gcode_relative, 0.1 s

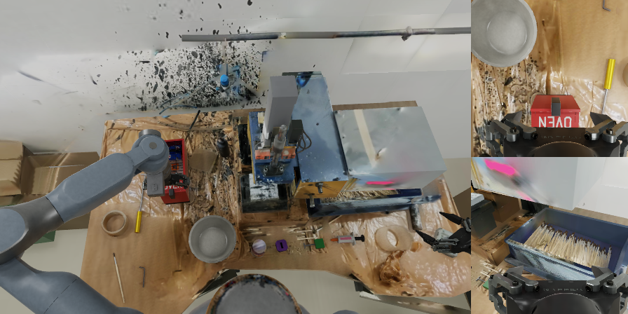R 293 -569 266, 71 41 -57, 48 -87 -3, 103. L 465 220 185, 7 1 -100, -6 100 0, 103. Camera 48 24 1187, 47 -3 -88, -5 -100 1

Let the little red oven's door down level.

T2 G91 G1 X-0.4 Y0.0 Z-1.3 A0.0 B0.0 C0.0 S99.5
